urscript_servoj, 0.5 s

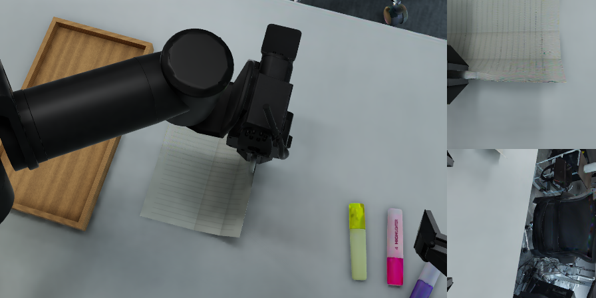R joints 22 -10 -9 -161 -20 80 0, 353 -213 212, 79 16 -59, 19 -98 -2, 107. L joints -61 25 -80 -78 142 38 77, 420 48 62, 0 0 -100, -4 -100 0, 9. Camera 171 44 834, 30 7 -95, 21 -98 0
servoj([0.3854, -0.1711, -0.1493, -2.8063, -0.3496, 1.3970, -0.0069]) # right
rq_move(0) # right
servoj([-1.0593, 0.4285, -1.4038, -1.3684, 2.4836, 0.6595, 1.3483]) # left
rq_move(234) # left

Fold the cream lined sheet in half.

servoj([-1.1494, 0.6252, -1.4400, -1.4940, 2.5645, 0.7347, 1.3260]) # left
rq_move(255) # left
